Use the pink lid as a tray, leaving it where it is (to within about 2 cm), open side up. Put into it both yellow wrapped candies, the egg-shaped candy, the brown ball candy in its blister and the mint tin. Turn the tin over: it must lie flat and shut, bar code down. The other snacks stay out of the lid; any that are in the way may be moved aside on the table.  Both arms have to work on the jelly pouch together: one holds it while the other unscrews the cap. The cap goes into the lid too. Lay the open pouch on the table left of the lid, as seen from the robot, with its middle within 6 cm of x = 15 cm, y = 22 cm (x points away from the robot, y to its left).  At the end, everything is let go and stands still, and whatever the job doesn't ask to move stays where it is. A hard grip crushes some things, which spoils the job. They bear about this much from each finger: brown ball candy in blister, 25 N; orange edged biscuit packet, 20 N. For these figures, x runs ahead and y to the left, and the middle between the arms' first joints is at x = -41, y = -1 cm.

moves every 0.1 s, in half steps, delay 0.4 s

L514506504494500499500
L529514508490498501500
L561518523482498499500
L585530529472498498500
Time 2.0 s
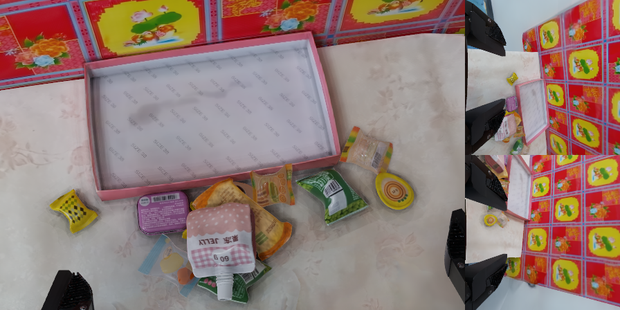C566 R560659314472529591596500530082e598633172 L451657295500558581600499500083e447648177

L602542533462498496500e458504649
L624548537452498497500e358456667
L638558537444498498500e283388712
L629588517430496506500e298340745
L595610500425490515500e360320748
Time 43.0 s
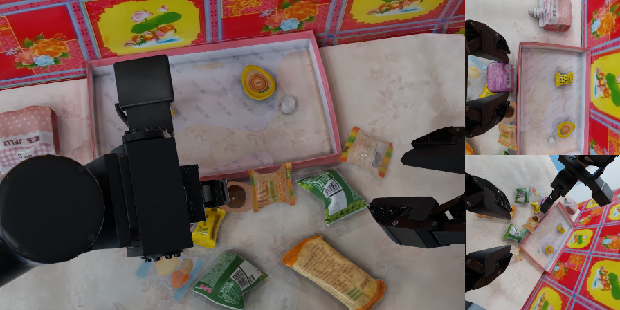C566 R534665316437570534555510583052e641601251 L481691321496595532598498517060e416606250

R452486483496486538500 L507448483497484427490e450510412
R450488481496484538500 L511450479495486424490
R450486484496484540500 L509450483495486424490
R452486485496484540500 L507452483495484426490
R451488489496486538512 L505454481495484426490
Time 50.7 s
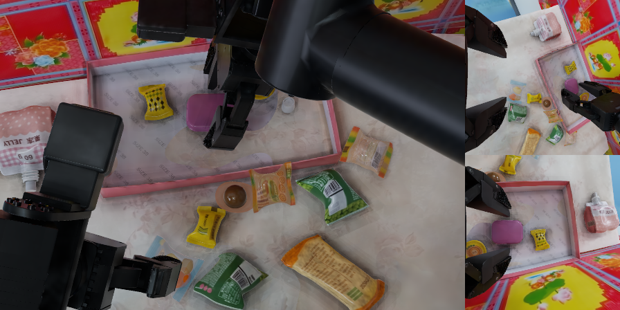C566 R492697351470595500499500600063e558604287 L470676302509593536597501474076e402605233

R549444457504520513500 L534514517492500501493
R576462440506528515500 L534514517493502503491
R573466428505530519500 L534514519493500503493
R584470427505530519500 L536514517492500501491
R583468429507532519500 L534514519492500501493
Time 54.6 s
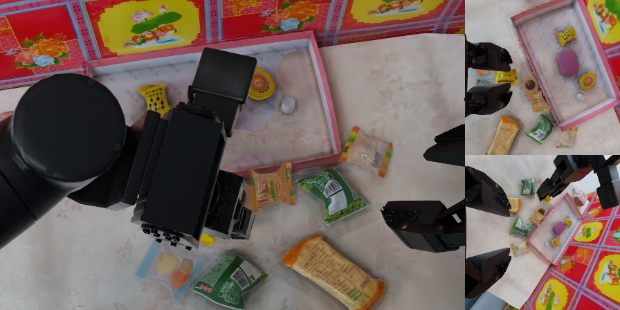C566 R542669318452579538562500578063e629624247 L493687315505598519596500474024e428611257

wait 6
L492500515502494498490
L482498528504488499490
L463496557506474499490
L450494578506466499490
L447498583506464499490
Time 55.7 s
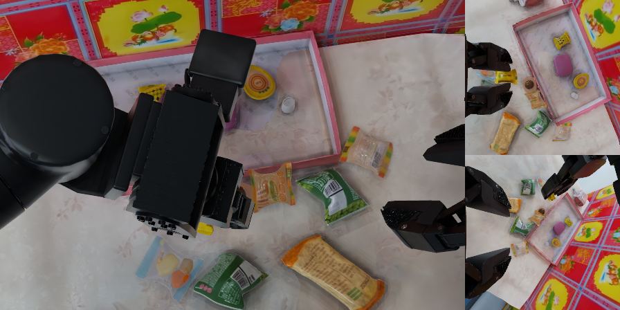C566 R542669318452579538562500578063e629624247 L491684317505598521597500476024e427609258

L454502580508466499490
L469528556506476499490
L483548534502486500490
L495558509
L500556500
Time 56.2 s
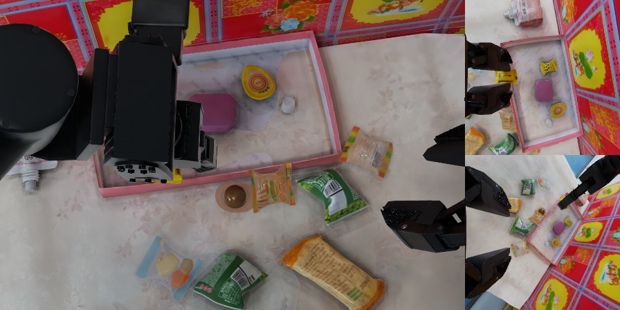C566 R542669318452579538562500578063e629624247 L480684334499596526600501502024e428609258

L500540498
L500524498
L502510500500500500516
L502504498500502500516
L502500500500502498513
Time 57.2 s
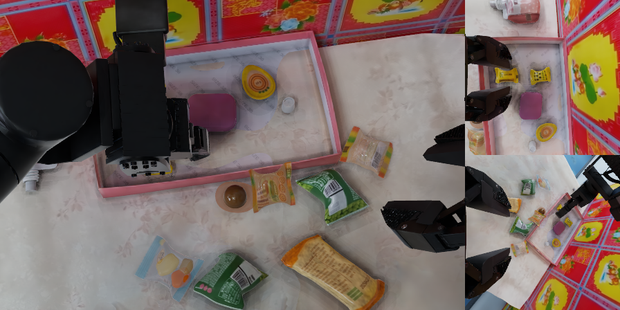C566 R542669318452579538562500578063e629624247 L478696338497596527600500508038e432612259

L502488500
L500476500
L504454499
L507440495
L532448478498496498500
L548464463496492497500
L566484447492492497500
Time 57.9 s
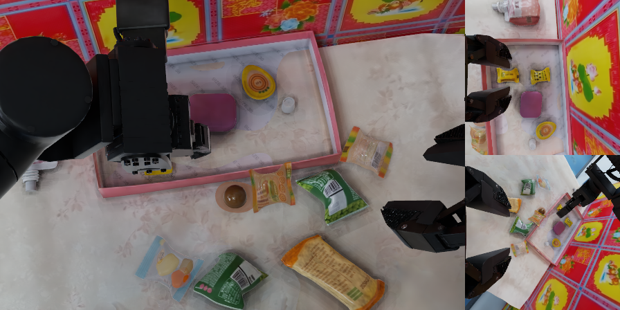C566 R542669318452579538562500578063e629624247 L478692337497596527600501508039e431612259

L573496442492492497500
L559500454494494497500
L539500469494496499500
L516500486e499486508
L509500495e493484507
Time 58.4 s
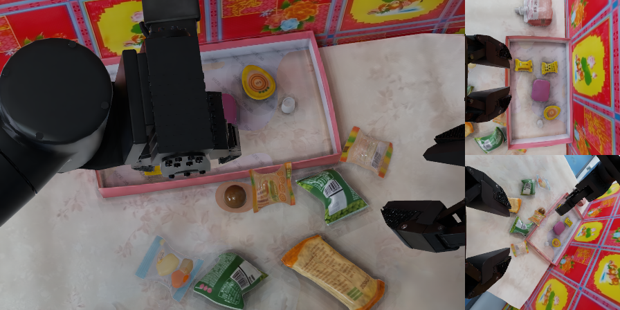C566 R542669318452579538562500578063e629624247 L490683328496597523599501515039e431612259

L496498501
hold
hold
hold
L498516500
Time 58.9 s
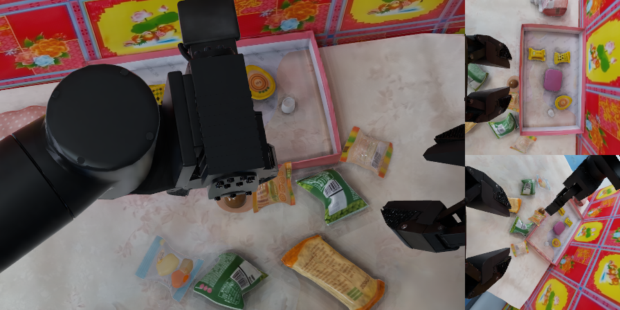C566 R542669318452579538562500578063e629624247 L495683324496598520599501517039e433614259

L498530502
L500544500
L502550498e506500503
L512534498e507494507
L516512502
L525502506
L524504504
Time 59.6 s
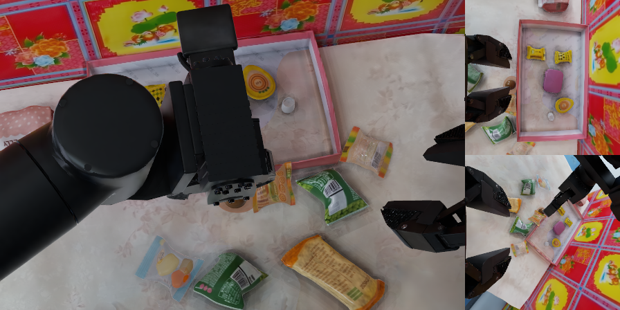C566 R542669318452579538562500578063e629624247 L496691324497598520599500517039e434614259

L514512502
L506520501e503492507
L500522500e501490506
L500516500
L500510500500500500494
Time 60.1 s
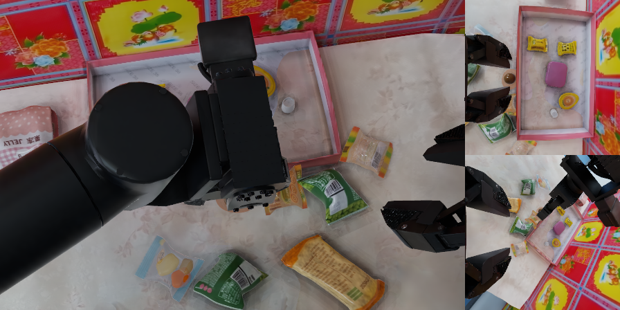C566 R542669318452579538562500578063e629624247 L500693325496598520599501517039e437614261

L502506500500500500494
L502504500500500500488
L502502498500500498488
L502500500500500498488e495490503
L500500500500500500488e497490504
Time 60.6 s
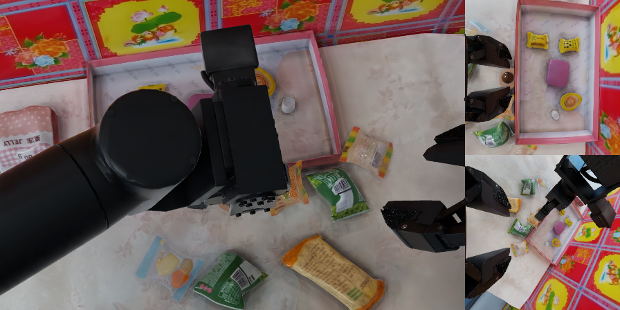C566 R542669318452579538562500578063e629624247 L500697325496598520599501517035e438613262

L498492498500502502489
L501482494500500500494
L503452494500500498494
L503428494502500498494
L504432499502500498504
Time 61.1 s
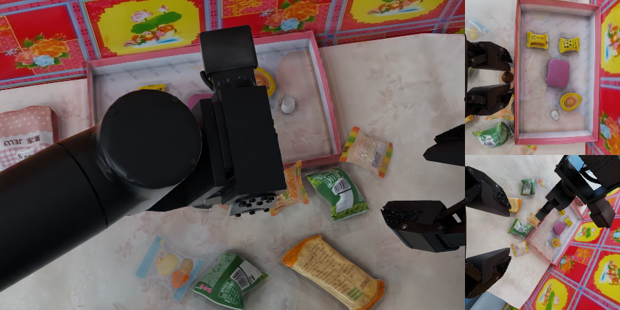C566 R542669318452579538562500578063e629624247 L500697324496598520599501517026e437612262

L504448499
L500472500e491470509
L502488502e493476507
hold
hold
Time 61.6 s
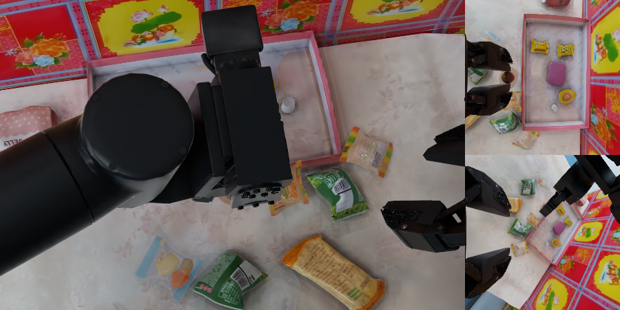C566 R542669318452579538562500578063e629624247 L500684322496598520599501516026e434609262

hold
hold
hold
hold
L496498516500502500500
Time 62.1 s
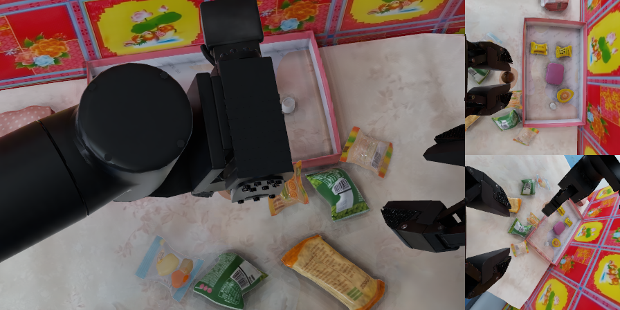C566 R542669318452579538562500578063e629624247 L500683323496598520599501516026e434606263

L493498533500504500500
L487500559500508500500
L485506573500512500500
L485526558502508502500
L488546537502506502500
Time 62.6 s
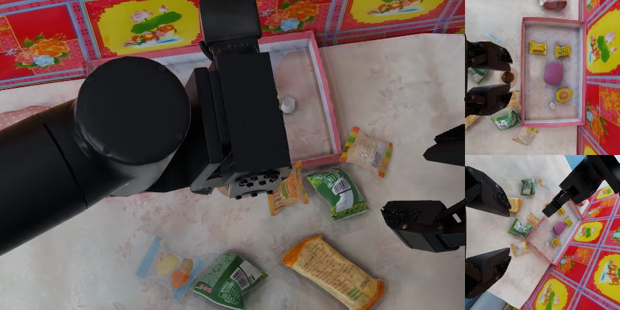C566 R542669318452579538562500578063e629624247 L500682326497598520599500515026e435604265

L494558511
L496556501
L501540496
L501524496
L500510500500500500516
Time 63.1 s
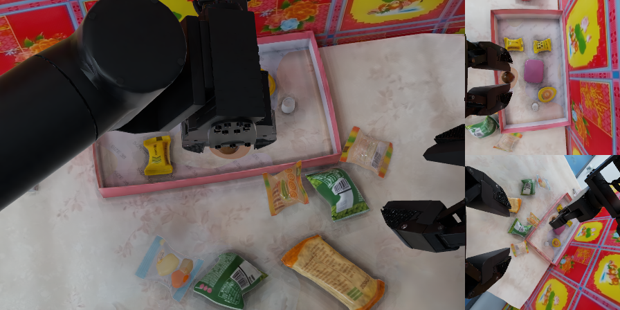C566 R542669318452579538562500578063e629624247 L497690338499598521600500508026e443602268

L500504500500500500516
L500500500500500502513
L500500500500500502506
hold
hold
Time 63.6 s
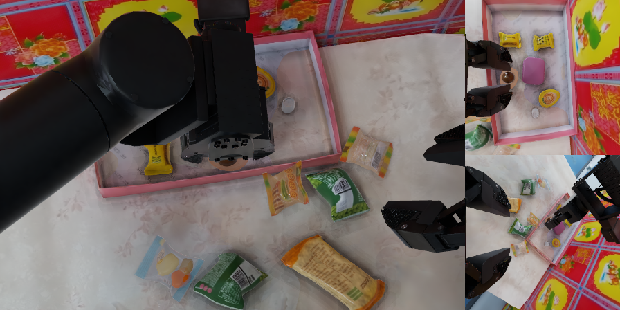C566 R542669318452579538562500578063e629624247 L497696338499598521600500508036e446604268

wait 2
L500486500
L500470500
L489446490502502498509
L477430480505506497509
L450438458509510497516
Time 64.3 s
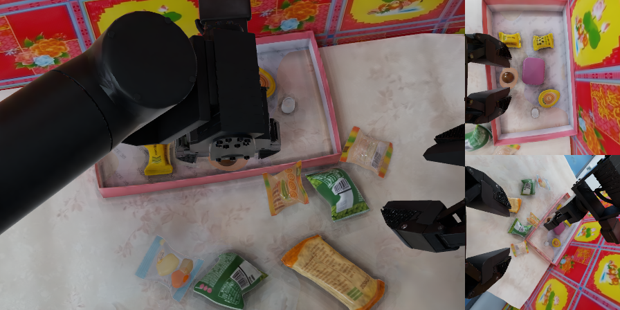C566 R542669318452579538562500578063e629624247 L497695337497598520600501508041e443603268

L428452437512516498512
L412466422514520498518
L413468416512520498513e383502402
L412468414512520498518e395498391
L412470414514520498513
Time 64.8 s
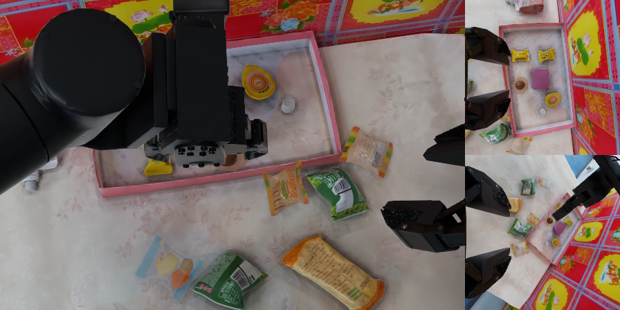C566 R542669318452579538562500578063e629624247 L487682329500597526600500500056e427600260

L413470418514520498513
L418472423512518498508
L438478444510512499500
L457484461506508501500
L483492481
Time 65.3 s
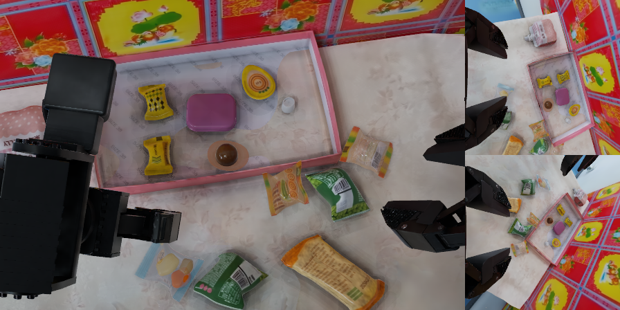C566 R542669318452579538562500578063e629624247 L465674307508593537598499480078e401596236

L492496497
hold
hold
hold
hold
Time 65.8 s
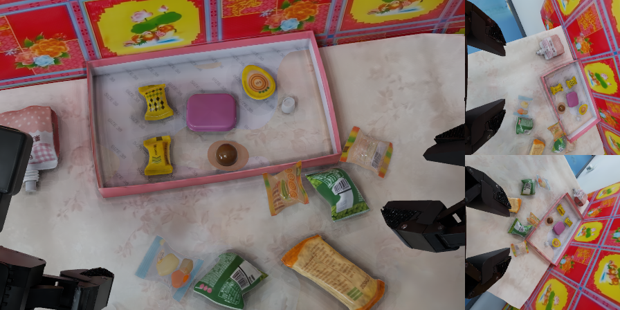C566 R542669318452579538562500578063e629624247 L455671298511591540597500474083e393591219

hold
hold
hold
hold
hold
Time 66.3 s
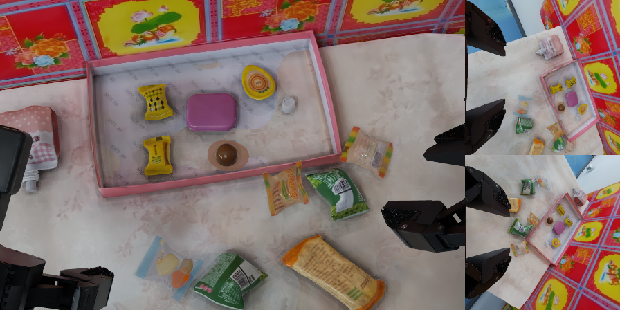C566 R542669318452579538562500578063e629624247 L455671298511591541596500474083e393591219

hold
hold
hold
hold
hold
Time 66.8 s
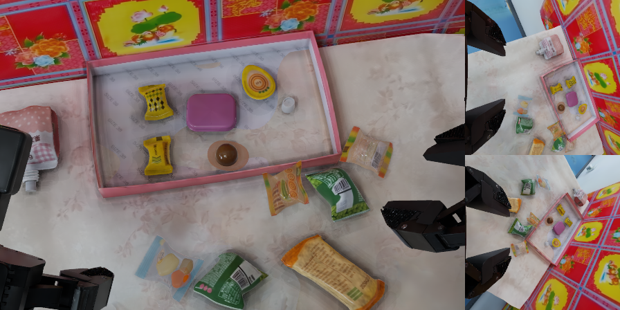C566 R542669318452579538562500578063e629624247 L455671298511591541596500474083e393591219

done
